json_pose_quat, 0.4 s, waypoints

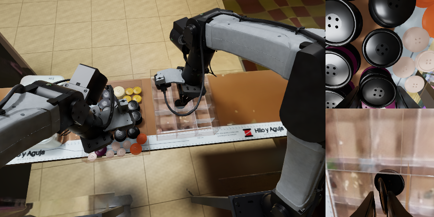R 326 -82 43, -22 15 -96, 97 0 -23, 15. L 231 158 38, 3 -12 -99, -94 -33 1, 35. Camera 68 40 558, 41 -10 -91, -12 -99 5
{"right": {"position": [0.326, -0.082, 0.043], "rotation": [0.134, -0.705, -0.696, 0.027], "gripper": 0.015}, "left": {"position": [0.231, 0.158, 0.038], "rotation": [0.041, 0.813, -0.578, 0.049], "gripper": 0.035}}

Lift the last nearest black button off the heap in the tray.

{"right": {"position": [0.331, -0.080, 0.075], "rotation": [0.123, -0.704, -0.699, -0.013], "gripper": 0.013}, "left": {"position": [0.237, 0.156, 0.054], "rotation": [0.034, 0.812, -0.578, 0.079], "gripper": 0.028}}
